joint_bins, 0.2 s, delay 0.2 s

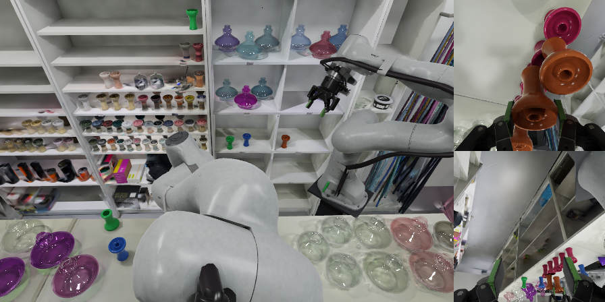R joints 0 -73 -35 -163 -7 95 94, 209 -539 515, 13 42 -90, -96 27 -1, 80. L joints 12 -32 -65 -148 -53 127 -80, 239 107 390, -8 -20 -98, 92 -40 1, 55. Camera -206 473 1136, 53 -55 -65, -72 -69 0

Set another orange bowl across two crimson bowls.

124 142 113 127 124 147 125 233 128 128 128 128 128 129 128 44
